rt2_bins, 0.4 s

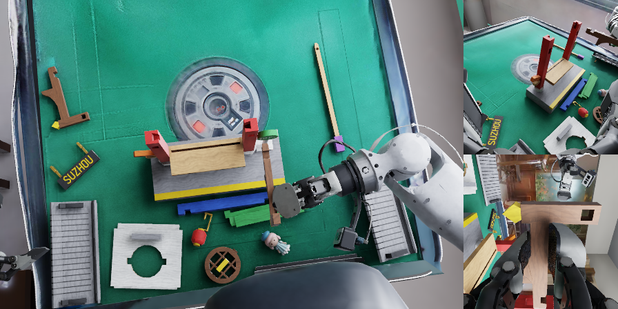R 273 -56 238, -24 97 -1, 0 1 100, 18. L 301 358 331, 61 -79 -3, -78 -61 16, 120. Camera 216 33 1147, 17 -2 -98, -13 -99 0

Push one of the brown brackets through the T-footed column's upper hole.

0 137 139 113 130 126 128 255 128 128 128 128 128 128 0
